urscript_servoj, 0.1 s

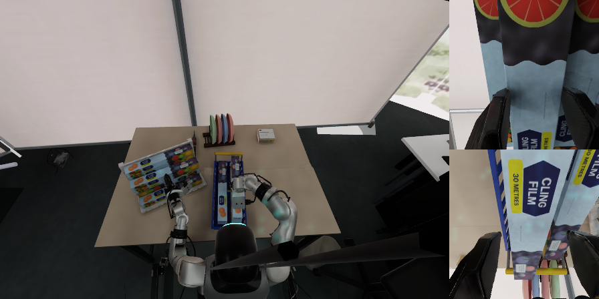R joints -141 -39 118 19 10 -38 54, 331 -31 194, 36 -1 -93, 1 100 -1, 55. L joints -33 30 2 -5 76 29 -27, 405 295 174, 91 41 -4, -3 -2 -100, 39. Camera -87 48 1020, 62 -3 -79, -3 -100 2
servoj([-2.4592, -0.6885, 2.0573, 0.3308, 0.1805, -0.6659, 0.9405]) # right
rq_move(83) # right
servoj([-0.5698, 0.5246, 0.0389, -0.0831, 1.3347, 0.5055, -0.4626]) # left
rq_move(132) # left

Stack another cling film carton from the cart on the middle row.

servoj([-2.4455, -0.6830, 2.0660, 0.3312, 0.1723, -0.6463, 0.9385]) # right
rq_move(80) # right
servoj([-0.6193, 0.5168, 0.0188, -0.0198, 1.3708, 0.5254, -0.4435]) # left
rq_move(171) # left
